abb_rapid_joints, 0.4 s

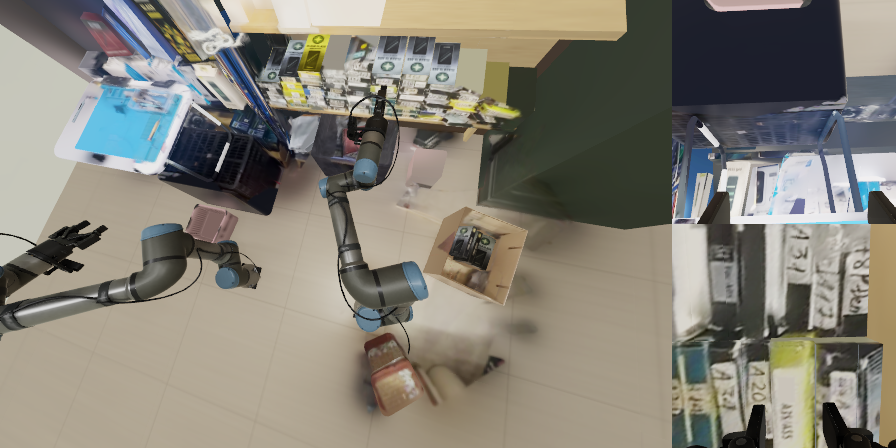R joints -64 -114 -73 6 63 -90, 829 -262 613, 100 1 0, 0 0 100, 40. L joints 31 -81 -68 -160 44 -40, 155 755 577, 83 1 -56, 1 100 3, 87. Camera 244 -306 1184, 17 17 -97, 23 -97 -13
T_ROB_R: MoveAbsJ [-64.2,-113.6,-72.9,5.7,63.0,-90.0], vmax, fine, tool0;
T_ROB_R: g_MoveTo 40.4;
T_ROB_L: MoveAbsJ [31.0,-81.5,-68.3,-159.7,44.3,-39.6], vmax, fine, tool0;
T_ROB_L: g_MoveTo 87.0;

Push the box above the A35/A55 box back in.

T_ROB_R: MoveAbsJ [-64.5,-114.5,-71.6,5.2,63.2,-90.0], vmax, fine, tool0;
T_ROB_R: g_MoveTo 40.1;
